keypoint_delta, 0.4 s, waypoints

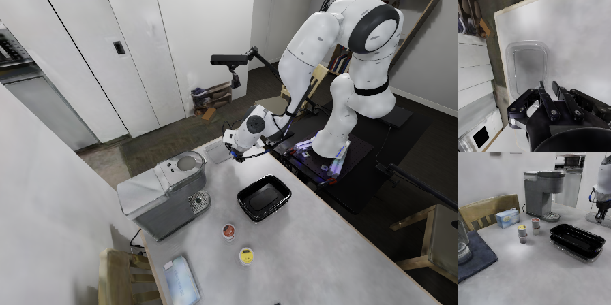R 16 695 586, -23 91 35, 50 42 -76, 29. Camera 746, 0 75 66, 100 0 0

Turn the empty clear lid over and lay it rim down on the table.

R491527508504502496499498503
